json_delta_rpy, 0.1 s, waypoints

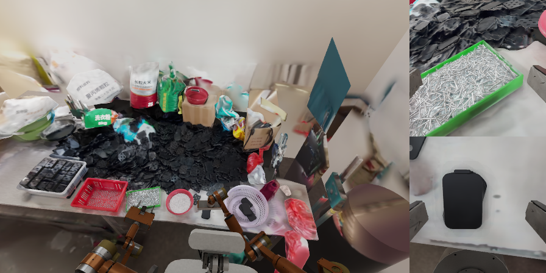R 456 26 88, 26 3 -97, 11 -99 0, 74. L 429 437 115, 93 -4 -37, -15 -95 -28, 84. Camera -92 30 1322, 70 5 -71, 8 -100 1

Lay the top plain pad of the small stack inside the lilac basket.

{"right": {"position": {"x": -0.7, "y": 11.5, "z": -11.0}, "rotation": {"roll": 0.2, "pitch": 0.1, "yaw": -0.6}, "grip": 0.87}, "left": {"rotation": {"roll": 0.1, "pitch": 0.0, "yaw": 0.1}}}
